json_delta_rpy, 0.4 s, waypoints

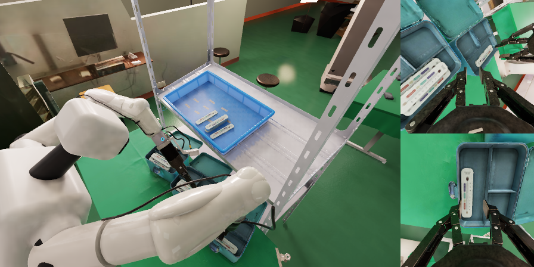R 424 -368 188, 1 10 -99, 97 26 3, 43. L 440 -170 230, 12 -72 -68, -32 -68 66, 26. Camera 178 -517 1047, 44 54 -72, 77 -64 0

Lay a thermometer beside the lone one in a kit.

{"right": {"position": {"x": 0.0, "y": -1.1, "z": -0.9}, "rotation": {"roll": -0.1, "pitch": 0.0, "yaw": -0.2}}, "left": {"position": {"x": 67.2, "y": 79.2, "z": 73.8}, "rotation": {"roll": 9.4, "pitch": -9.3, "yaw": 6.8}, "grip": 0.43}}
